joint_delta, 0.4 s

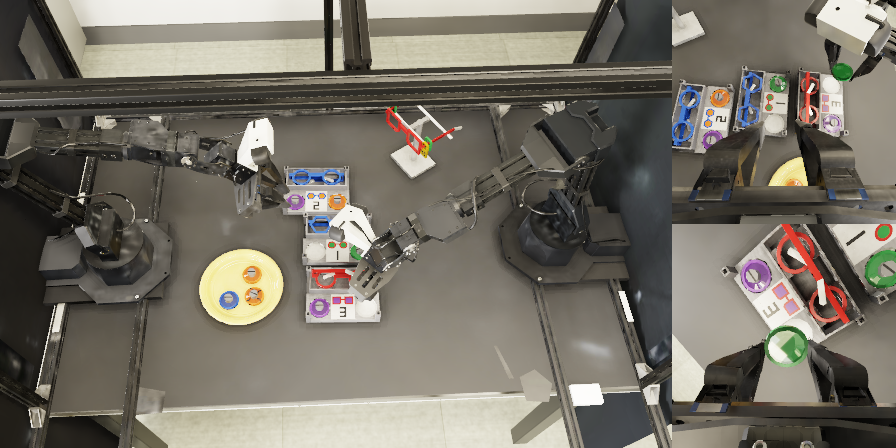R joints 20 13 15 -9 49 63, -125 -44 99, 2 30 -95, 78 -60 -17, 40. L joints 0 -26 37 -3 33 0, 3 101 240, -2 -72 -69, -100 -3 5, 29. Camera -628 38 1175, 52 -3 -86, -5 -100 0

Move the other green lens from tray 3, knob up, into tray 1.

R458394627538296378460 L469470644466191519499
